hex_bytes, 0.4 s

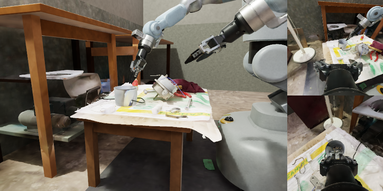R -61 124 931, -36 84 -40, -57 15 81, 18. L 153 26 643, -66 59 46, 55 -3 83, 104. Camera 230, 0 20 98, 100 1 0

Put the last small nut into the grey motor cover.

4F3A8D55A9806E23BAD50800800800800800800000
